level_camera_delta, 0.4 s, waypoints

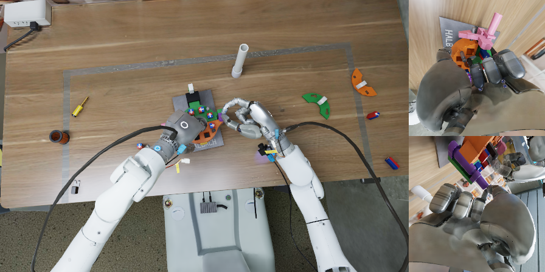R 52 727 181, -97 21 8, -7 5 -100, 0, tips -47 -158 228, -48 -160 227, -27 -142 136, -6 -143 132, 16 -145 128. L -34 800 126, 0 100 2, 30 -2 95, 47, tips -53 141 228, -51 198 229, -21 153 128, -1 156 123, 20 157 118. Camera 888, 0 99 16, 100 0 0

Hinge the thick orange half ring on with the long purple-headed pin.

R525499496497501498502t497504503i499497502 L500477499500500500503t500500500i500500500r500500500
